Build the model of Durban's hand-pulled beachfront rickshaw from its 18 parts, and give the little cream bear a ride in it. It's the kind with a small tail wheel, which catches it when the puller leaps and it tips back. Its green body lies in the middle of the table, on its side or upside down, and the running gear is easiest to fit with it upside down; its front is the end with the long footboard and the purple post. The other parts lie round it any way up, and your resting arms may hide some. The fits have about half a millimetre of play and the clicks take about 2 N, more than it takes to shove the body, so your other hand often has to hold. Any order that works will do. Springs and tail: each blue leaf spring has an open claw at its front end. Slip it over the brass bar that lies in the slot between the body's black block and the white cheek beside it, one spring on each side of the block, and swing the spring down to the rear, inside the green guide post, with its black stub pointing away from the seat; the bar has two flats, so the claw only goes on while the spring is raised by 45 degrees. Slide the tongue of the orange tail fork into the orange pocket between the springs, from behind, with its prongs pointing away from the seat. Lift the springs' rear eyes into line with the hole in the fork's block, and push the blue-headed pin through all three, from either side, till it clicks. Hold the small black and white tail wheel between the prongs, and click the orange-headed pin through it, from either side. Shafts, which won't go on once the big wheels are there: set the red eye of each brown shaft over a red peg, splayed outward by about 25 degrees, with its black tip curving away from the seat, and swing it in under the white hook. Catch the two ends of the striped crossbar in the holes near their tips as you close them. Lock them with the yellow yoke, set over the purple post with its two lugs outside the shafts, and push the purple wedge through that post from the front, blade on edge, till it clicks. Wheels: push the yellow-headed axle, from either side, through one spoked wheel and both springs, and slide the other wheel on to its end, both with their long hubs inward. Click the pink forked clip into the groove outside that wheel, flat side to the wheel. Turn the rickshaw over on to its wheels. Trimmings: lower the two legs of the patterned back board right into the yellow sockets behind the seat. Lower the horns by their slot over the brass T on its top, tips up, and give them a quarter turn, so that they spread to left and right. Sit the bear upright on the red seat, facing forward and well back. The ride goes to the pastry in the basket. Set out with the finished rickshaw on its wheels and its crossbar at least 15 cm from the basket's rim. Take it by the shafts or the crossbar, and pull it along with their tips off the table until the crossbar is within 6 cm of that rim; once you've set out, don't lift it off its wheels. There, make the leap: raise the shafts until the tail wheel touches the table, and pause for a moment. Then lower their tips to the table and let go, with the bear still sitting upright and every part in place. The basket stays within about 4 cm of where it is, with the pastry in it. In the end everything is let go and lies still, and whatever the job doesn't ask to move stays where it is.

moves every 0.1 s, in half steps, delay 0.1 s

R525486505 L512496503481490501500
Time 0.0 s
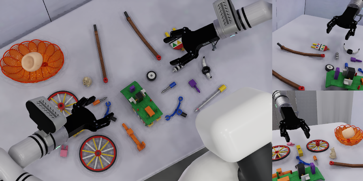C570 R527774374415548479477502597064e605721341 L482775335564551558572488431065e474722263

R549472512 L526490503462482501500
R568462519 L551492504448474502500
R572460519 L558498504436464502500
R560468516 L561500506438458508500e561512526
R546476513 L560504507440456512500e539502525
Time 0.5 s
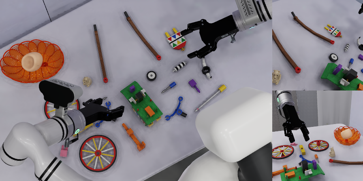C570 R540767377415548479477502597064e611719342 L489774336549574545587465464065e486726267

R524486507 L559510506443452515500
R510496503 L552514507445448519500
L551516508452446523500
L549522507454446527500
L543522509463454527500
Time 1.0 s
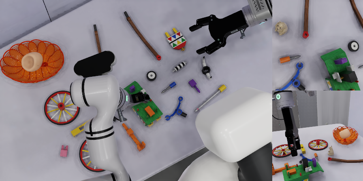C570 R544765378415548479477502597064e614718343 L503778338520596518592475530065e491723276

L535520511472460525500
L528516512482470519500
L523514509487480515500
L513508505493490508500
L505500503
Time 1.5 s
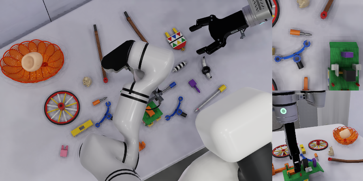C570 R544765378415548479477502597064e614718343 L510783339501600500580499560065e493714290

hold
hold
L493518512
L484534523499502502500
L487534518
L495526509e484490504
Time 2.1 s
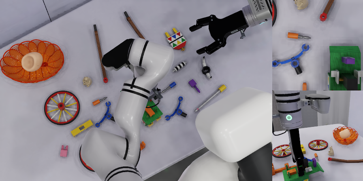C570 R544765378415548479477502597064e614718343 L509788341500600499580501560065e493713292

L499524502e477490503
L497524501
L496514502
L500506500
Le483486506
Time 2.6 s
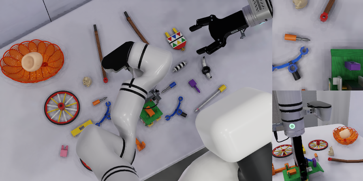C570 R544765378415548479477502597064e614718343 L509793342500600499580501560065e491711293

Le479484509
L495500504
L496500502
L501502498500500500460
L501502498500500500460e482482508
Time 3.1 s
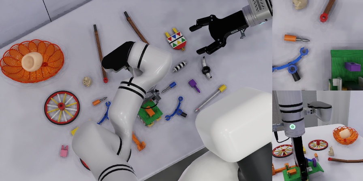C570 R544765378415548479477502597064e614718343 L508793342499600500580501560065e489710293

L498502499500500500460e482482508
L498500499500500500460
L500500500500500500460
hold
hold
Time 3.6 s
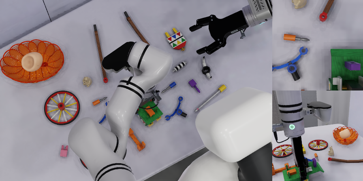C570 R544765378415548479477502597064e614718343 L509793342500600500580501560054e487708294

R520486505 L500494500
R542474511 L500484500
R546474513 L499468502
R536482509 L499458502
R519490504 L499472502500520500490e479472513
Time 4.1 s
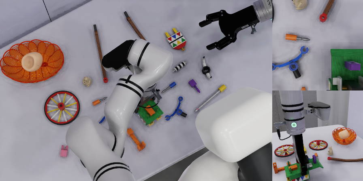C570 R551760380415548479477502597064e618716345 L509789342500600499580501560054e486707295

R507496504 L499490502500540500490e480472511
L497496505502560501490
L497498505502574501490
L501498503500578500490
L501498503500578500490
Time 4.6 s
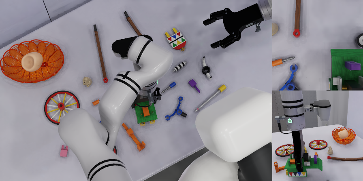C570 R553760380415548479477502597064e619715345 L509787342499600500599501514054e482702297

L499498502500576500490
L499498502500576500490
L500498504501578498490
L501498503501578498490
L499500502500576500490
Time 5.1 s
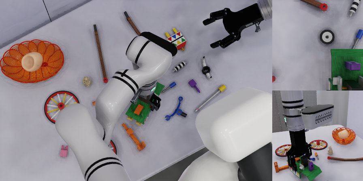C570 R552759380415548479477502597064e619715345 L509788342500600500583500444054e480699298

L499500502500578500490
L500498504500578500490
L498498503500576500490
L499500502500576500490
L497500501502576501490
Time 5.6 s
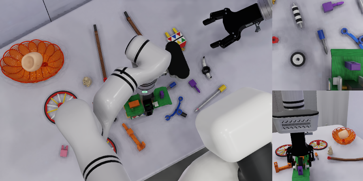C570 R552759380415548479477502597064e619715345 L509788342500600500523500403054e479696299

L498500503502576501490
L501498503500578500490
L501498503500578500490
L499498502500576500490
L498500503500576500490
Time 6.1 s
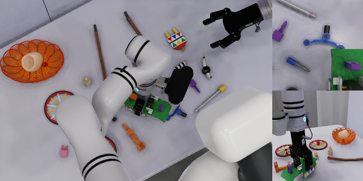C570 R552759380415548479477502597064e619715345 L509788342500600500452500412054e479694300

L498500503500576500490
L499500502500566500490
L499498502500556500490
L499498502500542500490
L497498501500530500490
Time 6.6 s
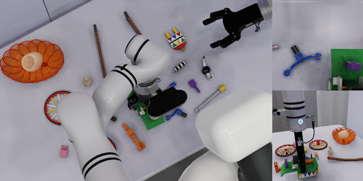C570 R552759380415548479477502597064e619715345 L509788342500600500411500454054e479693300

L497500501500514500490
hold
hold
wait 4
L500506500
L500512500
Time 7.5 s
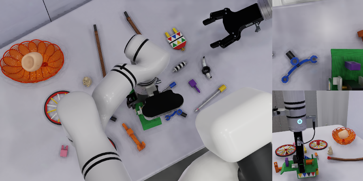C570 R552759380415548479477502597064e619715345 L509788342500600500406500465054e479692301

L503516499
L503516499
L501514498
L501514498
L502514497
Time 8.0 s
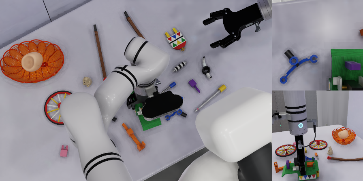C570 R552759380415548479477502597064e619715345 L509792342500600500406500465054e480694301

L502508497
L501504498
hold
hold
hold
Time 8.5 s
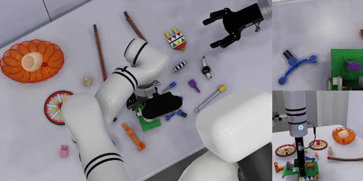C570 R552759380415548479477502597064e619715345 L508793342500600500406500465054e481694300

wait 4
L500500500500500500514
L500500500500500500509
L500486500500500500508
L500474500
L500454500
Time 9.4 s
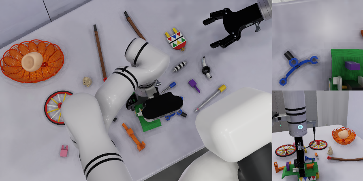C570 R552759380415548479477502597064e619715345 L509792342500600500406500465062e480694300

L498442499
L493436484495494497500
L485434466491488495500
L478454427481476489469
L470476397472466484469
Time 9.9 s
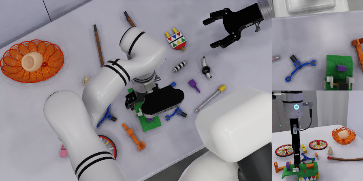C570 R552759380415548479477502597064e619715345 L509778337504600496409502459057e474688299

L470520404475468488479
L478552427480476491494
L489558452487486495500
L495548469490490497500
L501526487497496498500
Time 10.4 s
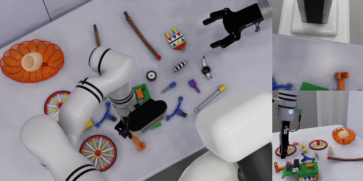C570 R552759380415548479477502597064e619715345 L503784319515597481419501441031e465693291

L500508493
hold
hold
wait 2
L509518484
L521534468
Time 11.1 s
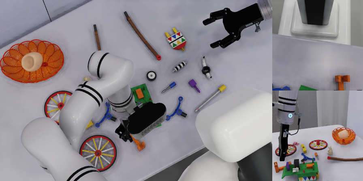C570 R552759380415548479477502597064e619715345 L504786318516597480420501440031e465695290

L522542471
L513542485
L505526496
L504510498
hold
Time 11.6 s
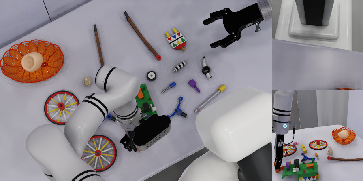C570 R552759380415548479477502597064e619715345 L506795313516597480420501440031e466700287

hold
hold
L501502498
L501502498498500499469
L501502498497500501469
L502500501499500502480
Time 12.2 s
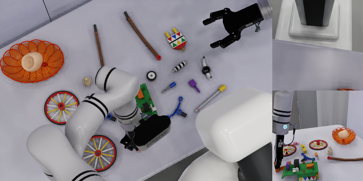C570 R552759380415548479477502597064e619715345 L507795313516597480420501440021e467700287

L502500501500502500480
L500500500500502500480
hold
hold
L500492500
L500484500
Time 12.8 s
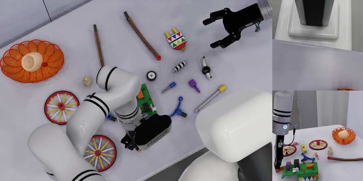C570 R552759380415548479477502597064e619715345 L507795313515597479420500440021e467700288

L500468500
L499458502
L499440506
L500428512
L500426537502472508490
